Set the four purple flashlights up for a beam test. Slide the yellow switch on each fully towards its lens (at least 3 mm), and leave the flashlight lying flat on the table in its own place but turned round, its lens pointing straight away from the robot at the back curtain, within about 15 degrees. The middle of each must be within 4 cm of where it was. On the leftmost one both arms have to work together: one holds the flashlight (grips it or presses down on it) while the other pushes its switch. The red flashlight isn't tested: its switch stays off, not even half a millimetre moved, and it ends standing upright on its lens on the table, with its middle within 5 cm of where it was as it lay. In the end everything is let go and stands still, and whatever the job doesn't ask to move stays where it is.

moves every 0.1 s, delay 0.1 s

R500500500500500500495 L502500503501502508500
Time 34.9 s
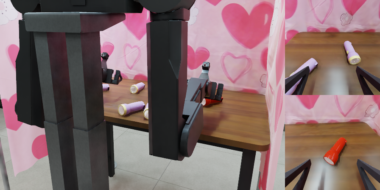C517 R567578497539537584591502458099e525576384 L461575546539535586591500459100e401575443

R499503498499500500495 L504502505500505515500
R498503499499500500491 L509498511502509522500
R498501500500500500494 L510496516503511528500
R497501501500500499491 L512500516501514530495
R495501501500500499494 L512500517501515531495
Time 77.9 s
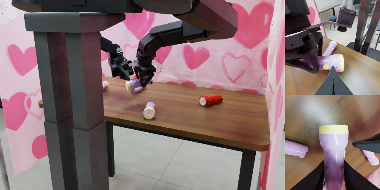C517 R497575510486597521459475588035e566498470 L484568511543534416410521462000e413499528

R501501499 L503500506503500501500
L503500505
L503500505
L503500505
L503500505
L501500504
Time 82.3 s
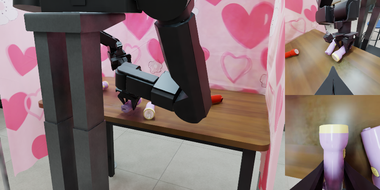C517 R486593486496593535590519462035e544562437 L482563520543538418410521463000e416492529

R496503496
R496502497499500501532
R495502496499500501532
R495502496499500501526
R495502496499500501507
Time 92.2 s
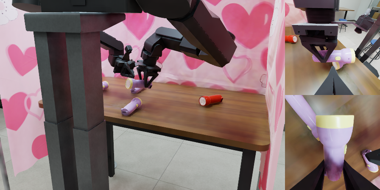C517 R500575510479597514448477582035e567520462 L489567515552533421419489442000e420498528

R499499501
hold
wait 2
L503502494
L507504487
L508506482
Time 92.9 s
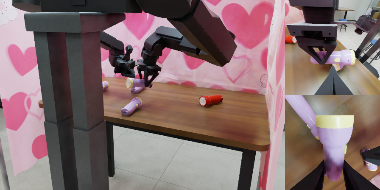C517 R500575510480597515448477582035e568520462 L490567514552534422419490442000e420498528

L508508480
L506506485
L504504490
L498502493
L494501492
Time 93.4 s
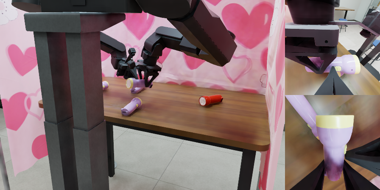C517 R501575510480597514447477582035e567520462 L493569509552534422419490442000e419500528

L490499489
L487499488
L486499485
L486499485498501501500
R503499501 L488499485497502501500
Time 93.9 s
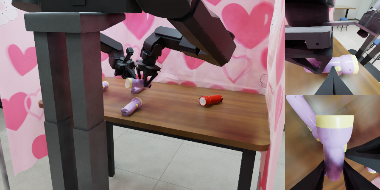C517 R499574509478597513446477581035e567520463 L490569507554536424420492440000e416500528

R504500502 L490499485497503501500
R508501502 L492501487497503501500
R508501503 L493501488497503501500
R508501503 L491499495497503501500
R509501503 L488497502497503501500
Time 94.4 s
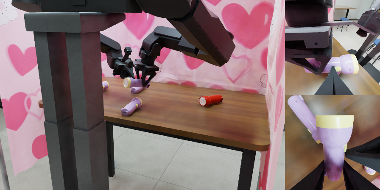C517 R498574509478597513446476581035e567520463 L489567506554533422420491441000e414499528

R508502503 L490498513
R505501500 L493498524
R502501498 L496501522503498502500
R500501498 L499502517504498502500
L498502510502499502500
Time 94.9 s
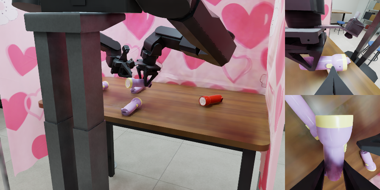C517 R500574511479597515447476582035e567520462 L486566509551531420418489444000e414499528

L498502509
L498503508503499502500e497500500
L497502509503499501500
L498501507
L499501504
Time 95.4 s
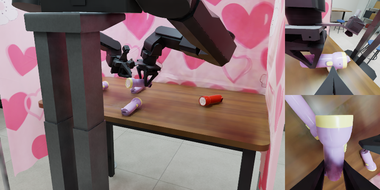C517 R500574511479597515447476582035e567520462 L486566510550532420418489444000e415498528

L499502502
hold
hold
hold
hold
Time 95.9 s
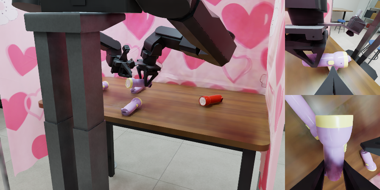C517 R500574511479597515447476582035e568520462 L486566511551533420418489444000e414498528

hold
R499499498501503501490 L496498505
R499498497501506502490 L494496510
R499497491501514505490 L493495512
R497496487501520507490e516504482 L493495512
R497500480500523508490e516513476 L495494511
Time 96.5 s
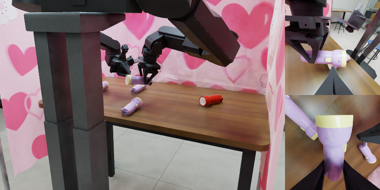C517 R500571511477595523469471590035e571521458 L484565514551532420418489444000e414498528

R496501477498525508490 L496496509
R492500475497526510490 L496497507
R491497477497526512490 L496498506
R492496477496527512490 L496498505
R494498477495527511490 L496498505
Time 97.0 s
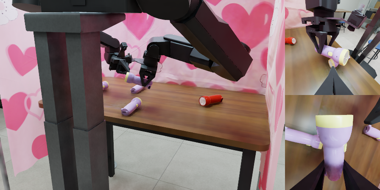C517 R501572503478593530523475594035e576531446 L483563516551532420418490443000e414496528

R493499477494526512490e502517478 L497498504
R494499478493526512490e502513481 L497498505
R498501477493525508490 L497498504e504491501
R494502477492526510490 L497499503e504491501
R491504476491526510490e493518486 L499497502
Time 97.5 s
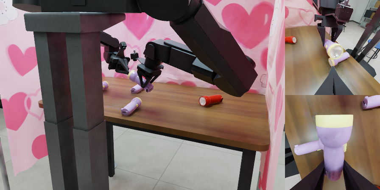C517 R501574494478593529570495571035e576540436 L481563518551534421418489443000e414495528

R494501480492526509490e495511492 L501497501
R495501481493523507490 L501497501
R494503481492523507490 L501497501
R492508479490523508490e489513497 L501497501
R490505483492522507490e493502508 L501498501
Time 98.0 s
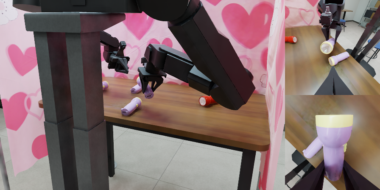C517 R503578485480595523596514526035e572547431 L482562519551533421418490443000e415494528

R494505484492520504490 L501498501
R495505486492521503490 L501498500
R494507486491522503490e496490523 L501498500
R495509486491520502490 L501498500
R496510489492517501490
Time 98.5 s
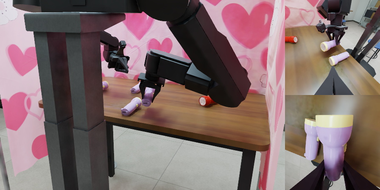C517 R504584477484598513596518480035e570547435 L481562519551533421418490443000e415493528

R495514490492516501490e491501512
R496517492494511500490 L501499499
R500516499497508499490 L502499499
R499515499497505500490
R497515498498502500490
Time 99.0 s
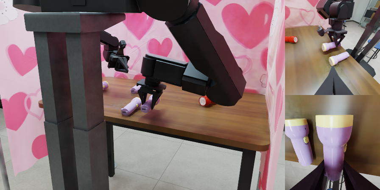C517 R504590474486599507591516461035e568547437 L481562519551533421419489443000e415493528

R496512499
R496509500e498501501
R496505500e499499504
R498500502
R498498503501500500532
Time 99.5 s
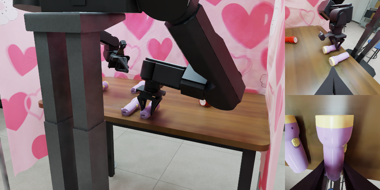C517 R504594473486599506590516460035e567549435 L482562519551533421418489443000e415493528

R498498503500500500532
R498498502500500501526
R498498503501500500507
R497500501
R497500500
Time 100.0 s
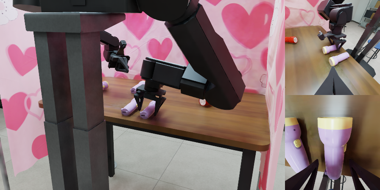C517 R503593473486599507590516460066e567549436 L482562519551533421418489443000e415493528

hold
hold
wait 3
R501490500504500501500 L500500500500500500514
R501480501508501503500 L500500500500500500509
R505468505516502503500 L500500500500500500515
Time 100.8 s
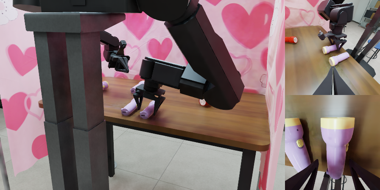C517 R503591474485598511590518460066e567550435 L482562519551533421418489443010e415493528

R513463508521505501500 L499500500500500500507
R523471509519509499500 L500500500500500500513
R528482510517511497500 L500500500500500500509
R540487519516514494500 L500500500500500500514
R544490521514514494500 L499500500500500500509
